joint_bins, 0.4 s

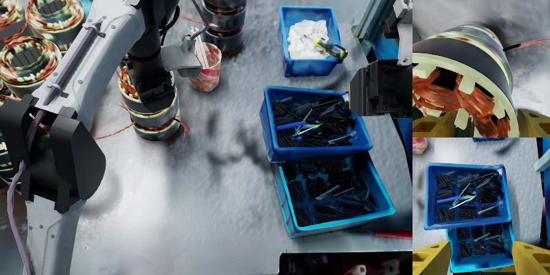R joints -14 76 99 -84 -6 -10, 272 -278 318, 50 -1 -87, -3 -100 -1, 49. L joints -22 135 139 -93 -1 45, 422 66 146, 4 1 -100, -92 -39 -4, 48. Camera -15 -21 715, 50 -2 -86, -4 -100 0

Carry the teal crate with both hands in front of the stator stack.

122 124 117 134 125 123 133 128 111 113 140 127 127 132
